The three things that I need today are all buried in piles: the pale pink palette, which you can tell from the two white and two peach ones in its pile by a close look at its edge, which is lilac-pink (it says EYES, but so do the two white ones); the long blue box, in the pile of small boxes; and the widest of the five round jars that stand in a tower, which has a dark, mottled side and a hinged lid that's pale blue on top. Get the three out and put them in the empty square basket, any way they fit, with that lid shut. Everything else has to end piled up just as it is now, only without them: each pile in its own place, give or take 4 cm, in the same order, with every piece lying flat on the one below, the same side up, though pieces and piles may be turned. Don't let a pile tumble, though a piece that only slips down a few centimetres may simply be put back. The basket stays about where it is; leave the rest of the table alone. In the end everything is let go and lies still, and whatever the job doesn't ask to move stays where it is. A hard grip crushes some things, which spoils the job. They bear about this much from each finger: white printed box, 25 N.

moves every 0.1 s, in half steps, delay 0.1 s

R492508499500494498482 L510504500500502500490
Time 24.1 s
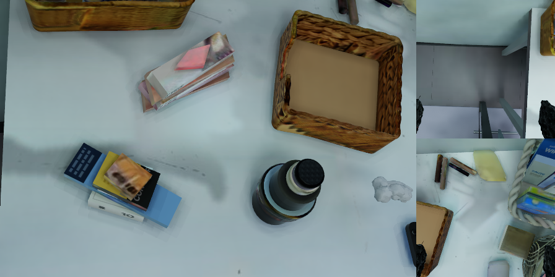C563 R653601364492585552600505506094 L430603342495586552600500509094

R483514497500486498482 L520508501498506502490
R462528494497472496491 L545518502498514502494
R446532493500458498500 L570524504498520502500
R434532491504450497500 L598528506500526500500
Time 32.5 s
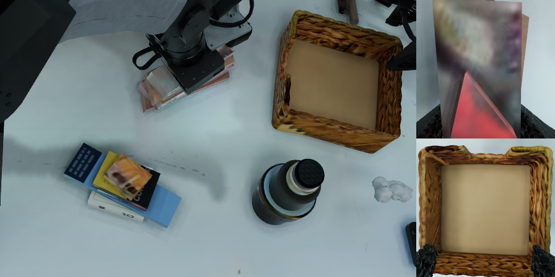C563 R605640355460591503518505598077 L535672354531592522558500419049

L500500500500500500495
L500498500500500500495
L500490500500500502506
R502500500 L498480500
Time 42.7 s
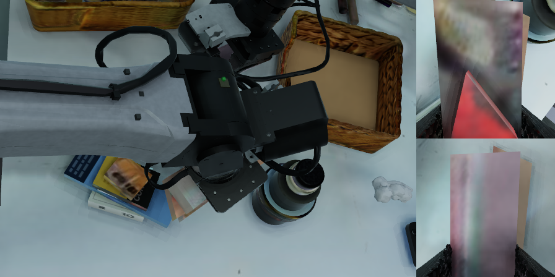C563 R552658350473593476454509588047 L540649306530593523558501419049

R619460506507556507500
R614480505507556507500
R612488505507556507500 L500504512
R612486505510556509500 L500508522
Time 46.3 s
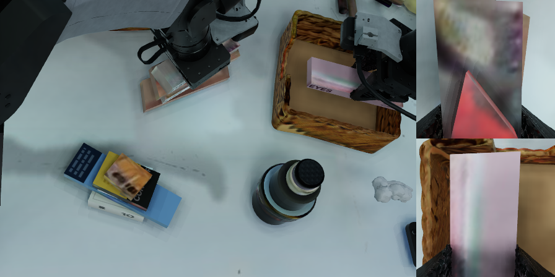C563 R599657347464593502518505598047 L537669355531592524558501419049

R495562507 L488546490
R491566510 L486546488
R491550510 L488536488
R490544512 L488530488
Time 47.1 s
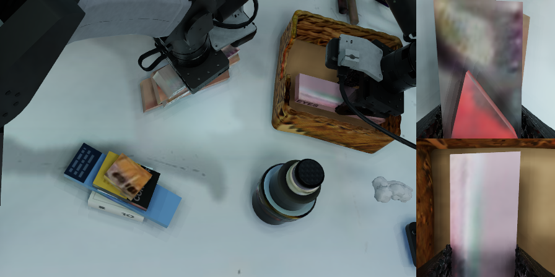C563 R599670348463593503518504598047 L538673356532591525558501419049

R494532503 L483526485495500505500
R494528501 L483524485495500505500
R496528501 L486518488495500505500
R496530501 L493508493
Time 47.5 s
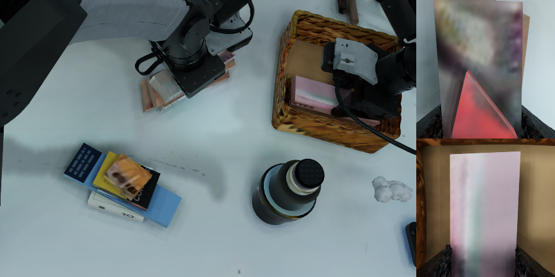C563 R599673348463593504518503598047 L536675354531592523558501419049

R496526499 L493506495
R498524498 L495506495
R498522498 L493506495
R497522496 L493506495
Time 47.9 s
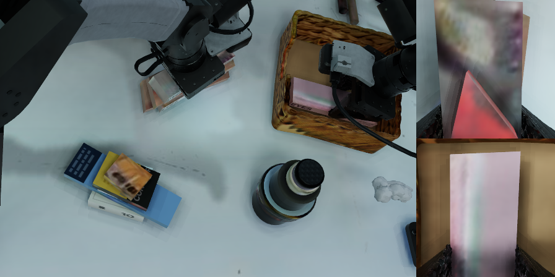C563 R598674349463593504518503598047 L536675354531592523558501419049

R499520496 L495506495
R497518496 L493506495
R497516496 L495504495
R499516496 L495504495
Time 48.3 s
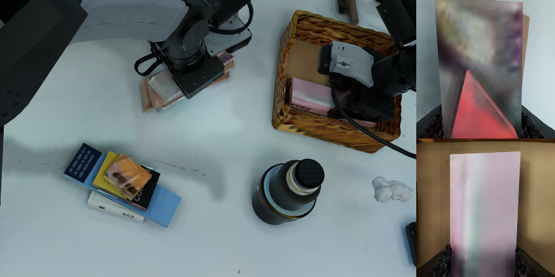C563 R598675349463593505518502598047 L536675354531592523558501419049

R499516494 L495504495
R499512494 L495504495
R497506496 L495504497
R498502498 L495504495
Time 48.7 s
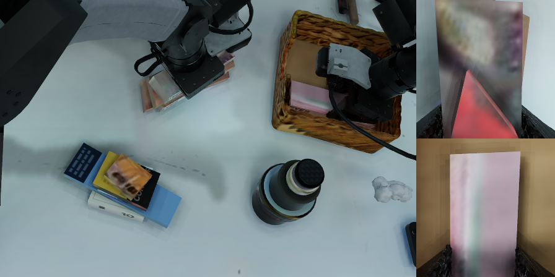C563 R599677348464593503518504598047 L536675354531592523558501419049

L495504497
L495504497
L495504497
L495504497
L495504497
L495504497
L495504497
R498500498500500500514 L495504497498500502532
R500500498500500500509 L495504497500500502532
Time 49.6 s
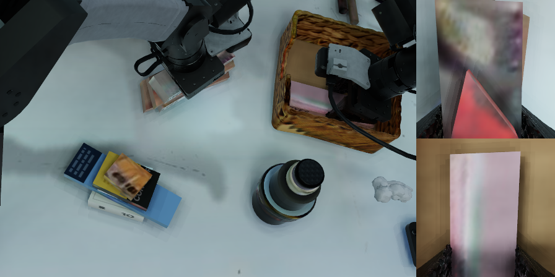C563 R598677348464593503518504598049 L536676354531592523558501419055

L500498502502500500518
L512488510
L512486512505500495500
L512486512505500495500
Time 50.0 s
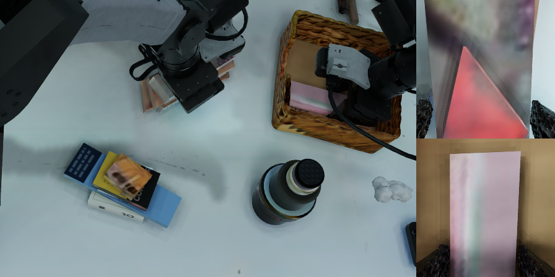C563 R598677348464593503518504598056 L534678352529594521558500419080

L512486512505500495500
R500488500 L512476512505500495500
R500478498 L512466510505500495500
R500444498 L512436510505500495500
R500412500 L507410505
R505372507503500504516 L502382500
R514352510503500504516 L495364495502502498500
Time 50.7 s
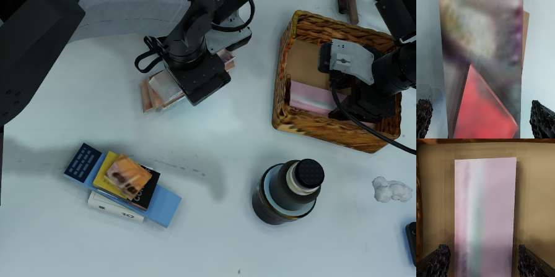C563 R598672349463593503518504598060 L536673354529593522558500419080

R534362508498500502508 L479372471502514498506
R550378508494500499500 L463392448502524500506
R553404501491498497500 L444424420498538502500
R546418494492496499500 L435448404497546505500
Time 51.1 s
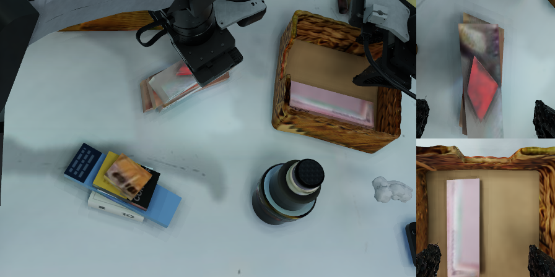C563 R602650357460591508521500598071 L533654351533592522551502414085

R532438484492494499500 L431464394495552505500
R523452482492494501500 L434466396496556503500
R513464482494496501500 L436462395498558500500
R509472484 L438460397498558498500
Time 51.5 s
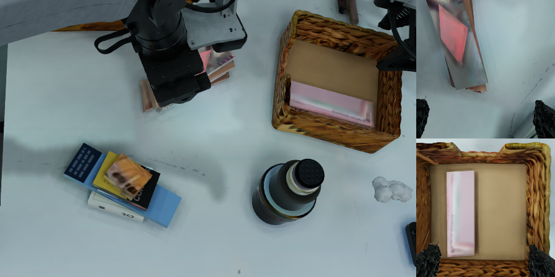C563 R605645357460591506520503598071 L524651340534593514532502405085

R506476487 L438462395498558498500
R504476489 L437464393496560501500
R505476491 L435468391494558501500
R505476491 L433470392494558501500
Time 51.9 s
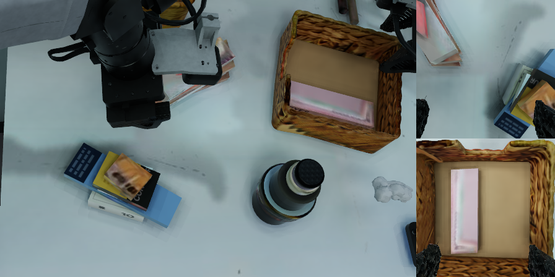C563 R605644356460592504519504598071 L516644328538592505506503400085

R503478493 L438476399494552503500
R503484495 L443482406492546503500
R501488496 L459488424492536503500
R502494498 L467494435490528504500
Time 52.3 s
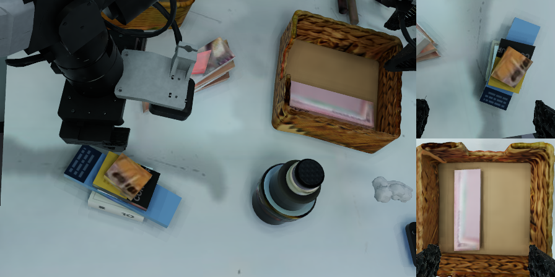C563 R606642355460591504519504598071 L508640318538592497482504402085

L477498449492520501500
L483500458492514501500
L488500464492510501500
L490500467494508501500
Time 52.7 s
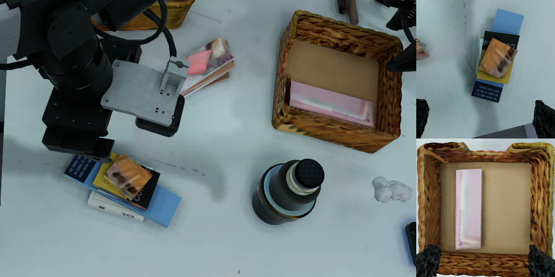C563 R606641355460591503519504598071 L506639315537593495477504403085

L490498467494506501500
L491498469494506499500
L490498475494504499500
L493500485
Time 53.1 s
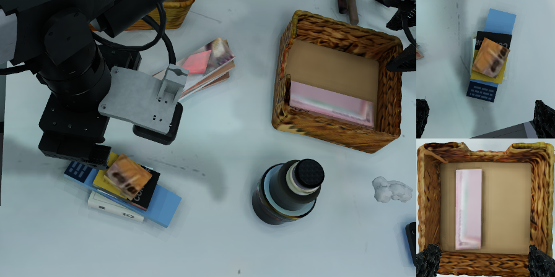C563 R606641355460591503519504598071 L506639313537593493474502403085

L496500490
L499502496
hold
hold
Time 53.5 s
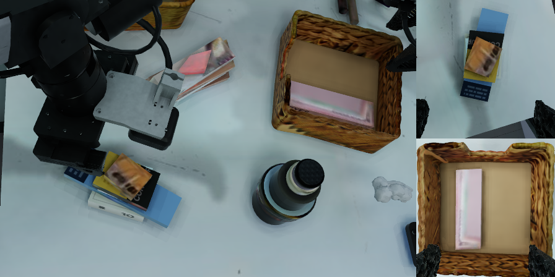C563 R606641355460591503519504598071 L505639311537592490474501404085

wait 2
L504508501
L508518501500502500500
L522544498502506500500
L535564500502508500500
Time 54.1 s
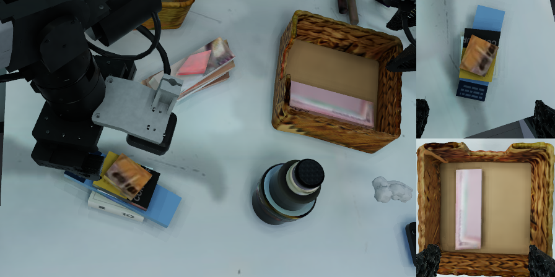C563 R606641355460591503519504598071 L504641310535593489473499404085

L536556508504506497500
L543562517505504495500
L548566520507502493500
L547566516507504493500
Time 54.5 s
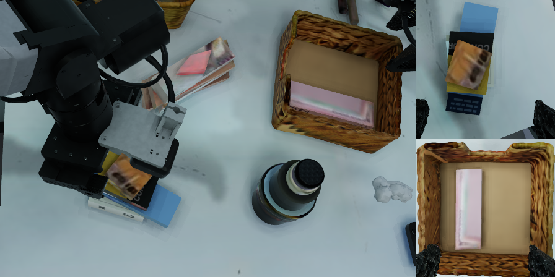C563 R606641355460591503519504598071 L507650308533593486468497405085

L545564517507502493500
L546552521507498493500
L542546519507496493500
L536538520507496495500
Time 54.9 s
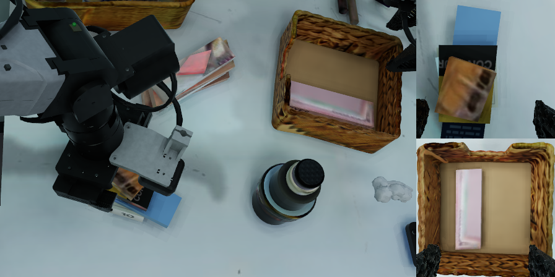C563 R606641355460591503519504598071 L510660307533593484465497407085

L530534519505494495500
L528530520505494495500
L525530516506494497500
L523528514506494497500
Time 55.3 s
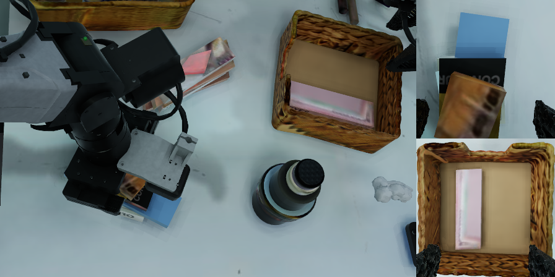C563 R606641355460591503519504598071 L513664307534593485464498407085

L521526515504494499500
L519526517504494499500
L519526517504494499500
L517522515504494499500
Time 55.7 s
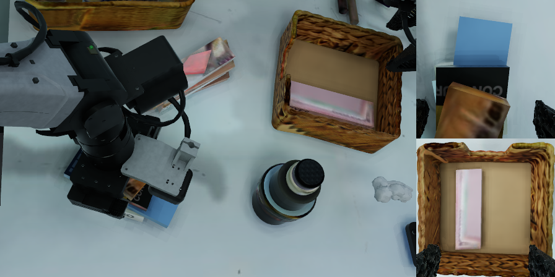C563 R606641355460591503519504598071 L514666307535593485464498407085

L515518516504494499500
L513514516504494499500
L511514516504494499500
L509514515504494499500
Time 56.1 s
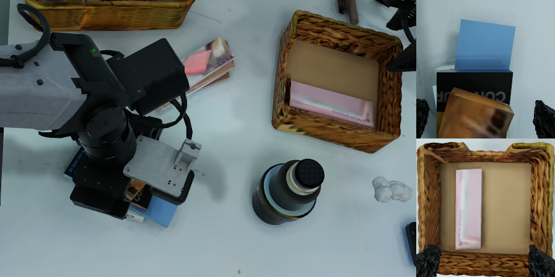C563 R606641355460591503519504598071 L515667307535592485464498407085

L509514515504494501500
L506512513504496501500
L506506511
L503502508
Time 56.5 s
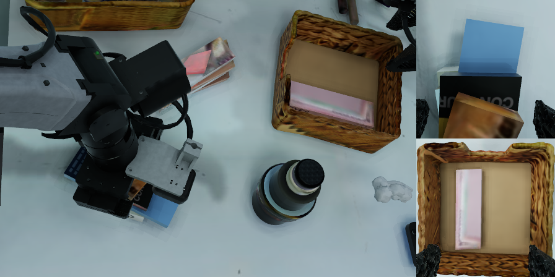C563 R606641355460591503519504598071 L516669308535593486466499406085

L503498506
hold
hold
hold
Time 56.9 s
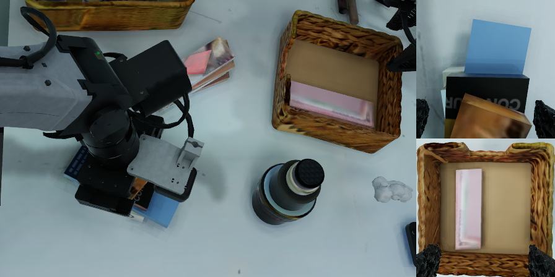C563 R606641355460591503519504598071 L516669309535593488466500406085

hold
L502498500500500500495
L502498500500500500495
L502498500500500500492
L500498500500500500492
L500498500500500500492
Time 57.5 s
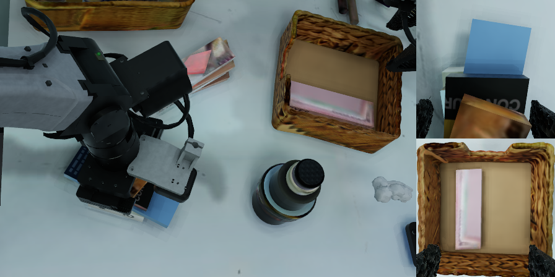C563 R606641355460591503519504598071 L516669308535593488466500406075

L500498500500500500492
L500498500500500500492
L500498500500500500492
L500498500500500500492
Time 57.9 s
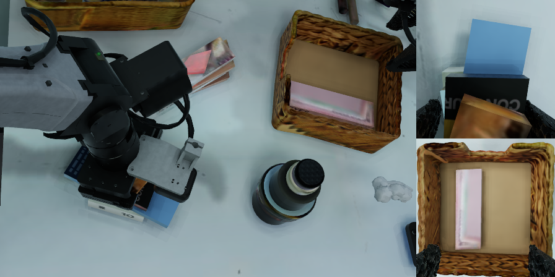C563 R606641355460591503519504598071 L516669308535593488466500406063

L500498500500500500492
L500498500500500500492
L500498500500500500492
L500498500500500500492
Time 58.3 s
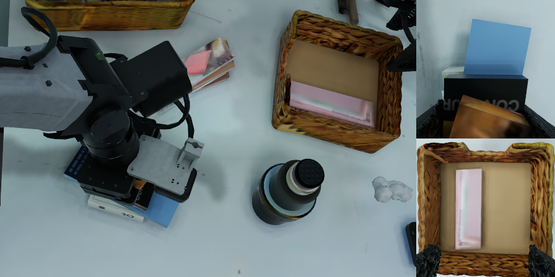C563 R606641355460591503519504598071 L516669308535593488466500406052

L500498500500500500492
L502498502500500498495
L502498502500500498495
R491500493 L502488500500500498506
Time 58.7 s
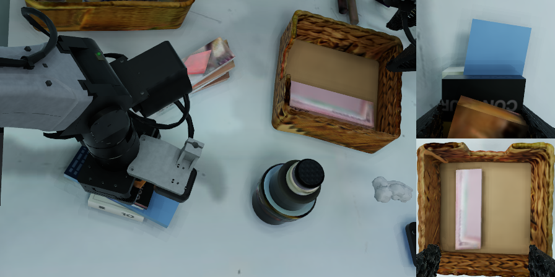C563 R606641355460591503519504598071 L516669308535593488466500406052

R480500489 L500476500
R455504471500504498500 L499452506
R432506457500506498500 L494432511500498500500
R407510443502512498500 L480438536500492500500
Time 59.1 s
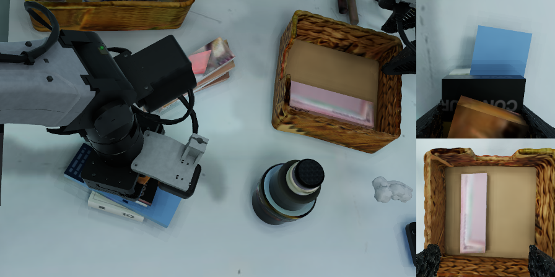C563 R600641351459591501516506599071 L518665310536593488466501406052

R398516438502520498500 L465452559500490500500
R392522437501526496500 L444476591498484500500
R389522442504530497500 L439488608496484503500
R388524448504534497500 L442496615496486501500
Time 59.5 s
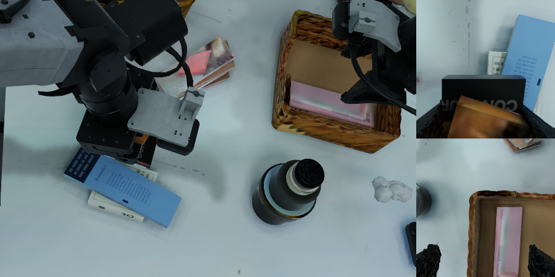C563 R584641338460592501516506599071 L513658322537593494476503403052

R382528453503534495500 L446504615494488501500
R375526456503534495500 L450504602494492499500
R367514460506534501500 L455502591494492499500
R365510458509534503500 L465502571493496497500
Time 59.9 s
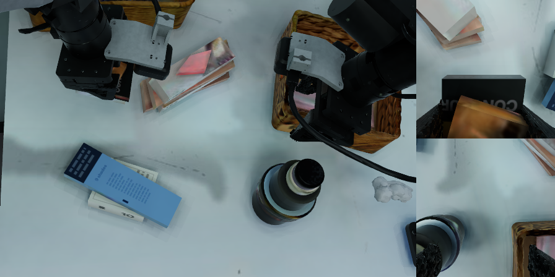C563 R567645325464593501523508597071 L505658343536593499488504401052

R368512453509534503500 L471502554493498497500
R368514451508532501500 L479504532491500497500
R372518449506530501500 L483504517491500497500
R384520453506528499500 L488504502491502497500
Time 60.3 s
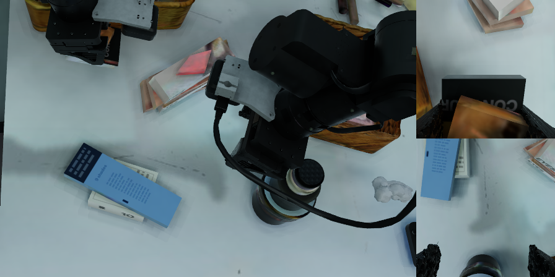C563 R545645313462593505531508595071 L500658354536593501493504400052

R403526454505526495500 L491504493491502497500
R429528463507524491500 L494504491491504497500
R446532469506522489500 L494504491491504495500
R469532483508518488500 L495504493493502495500
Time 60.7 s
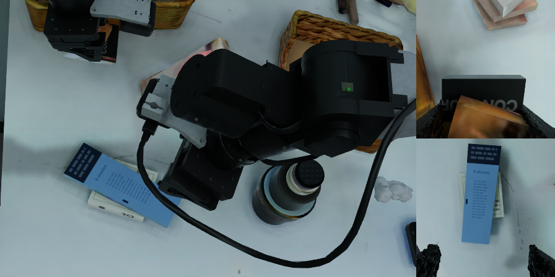C563 R527645304460591507538510592071 L500658355536593501493504400052

R482532491508516488500 L495506493493502497500
R496532501508512488500 L497506492493502497500
R501530504508510488500 L499506492494502499500
R503530506508506488500 L499504494
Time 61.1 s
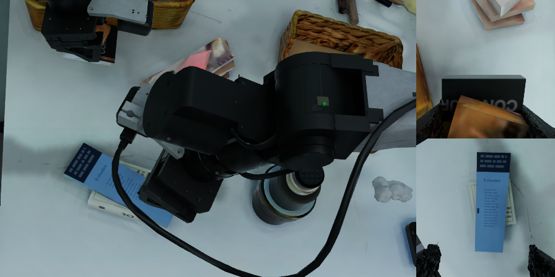C563 R524645302461592508542510590071 L499658354537593499492502400052

R503530506509506490500
R501530506509506490500
R501532506509506490500
R501528504509504492500
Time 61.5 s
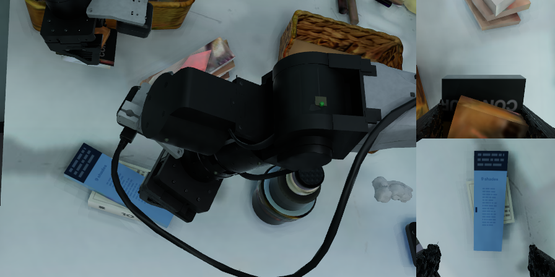C563 R524646302463592510544508590071 L499659353538593497492500400052

R502516500507502495500
hold
hold
hold
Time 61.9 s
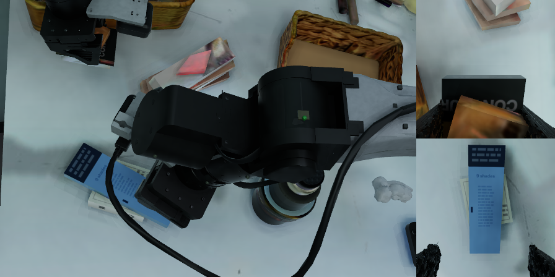C563 R524649302466593513545504589071 L499659353538593497492500400052

hold
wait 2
R494510503
R490520504
R481548509
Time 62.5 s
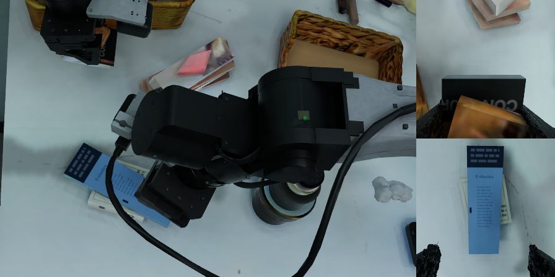C563 R524649302466593514545503589071 L499659353538593497492500400052

R470570515
R468564516
R468566516
R472558517499498506500
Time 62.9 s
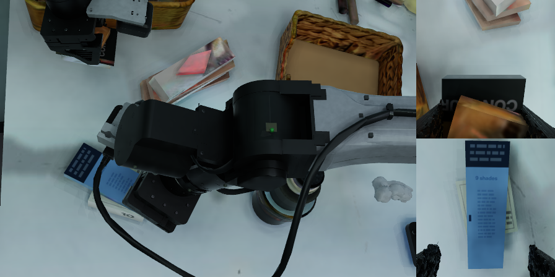C563 R521658302468594514545502589071 L499659354538593497492500400052

R475554518499498506500
R478550516
R480546514
R484542513499496504500
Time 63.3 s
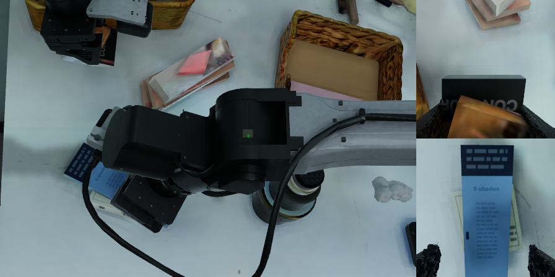C563 R519663304467593514546503589071 L499659354538593497492500400052

R486538513
R488538512
R488538510
R490538510
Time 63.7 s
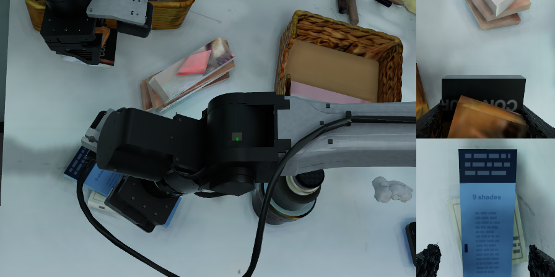C563 R517666304466593514546503589071 L499659354538593497492500400052

R491538510
R493532509
R495528509
R497524507
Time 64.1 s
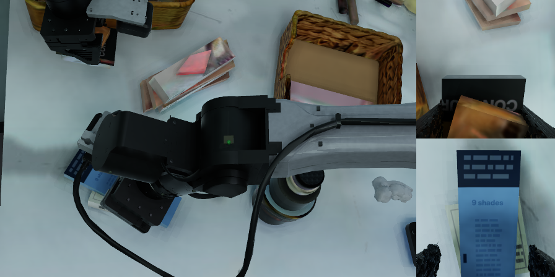C563 R516668305466593514546503589071 L499659354538593497492500400052

R497522507
R499524506
R499522506
R499520506
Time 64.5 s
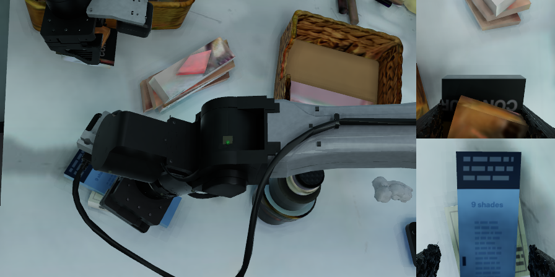C563 R516669306466593515546503589071 L499659354538593497492500400052

R496512501
R495504497
R497500494
R499500494
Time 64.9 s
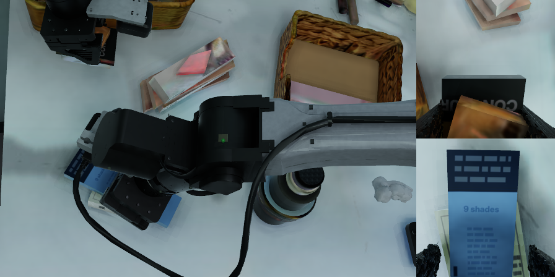C563 R515671306465593514545504589071 L499659354538593497492500400052

R501500496
hold
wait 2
R502498500500500498495
R502498500500500498495
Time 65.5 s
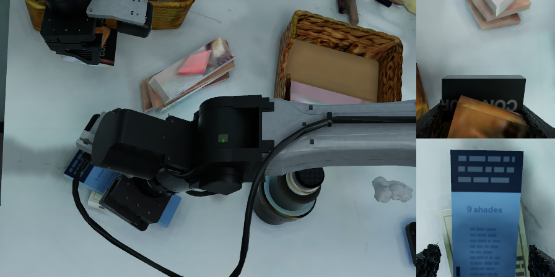C563 R515671306465593513544504590070 L499659354538593497492500400052

R502498500500500498492
R502498500500500498492
R502498500500500498492
R502498500500500498492
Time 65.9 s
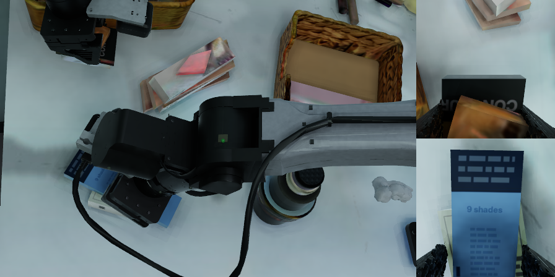C563 R515671306465593513544504590058 L499659354538593497492500400052

R502498500500500500492
R502496500500500500492
R500496500500500500492
R500496500500500500492
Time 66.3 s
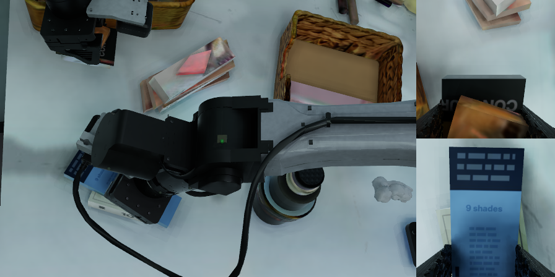C563 R516671306466593513544504590049 L499659354538593497492500400052

R500494500500500500492
R498494500500500500495
R498494500500500502495
R498484498500500502506
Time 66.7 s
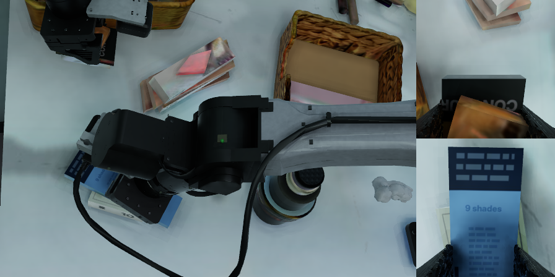C563 R516671306466593513544504590047 L499659354538593497492500400052

R498476498
R500442498
R498412500
R517386507500498502500
